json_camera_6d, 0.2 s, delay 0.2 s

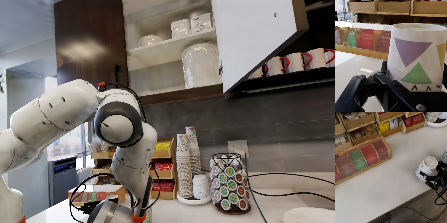R -274 486 817, -13 14 98, 99 -7 14, 73. Camera 469, -10 -99 8
{"arm": {"position": [-0.274, 0.486, 0.817], "rotation": [-0.090, -0.988, 0.128, 0.987, -0.072, 0.143], "gripper": 0.073}}

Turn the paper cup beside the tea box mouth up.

{"arm": {"position": [-0.269, 0.463, 0.799], "rotation": [-0.097, -0.988, 0.119, 0.984, -0.077, 0.159], "gripper": 0.072}}
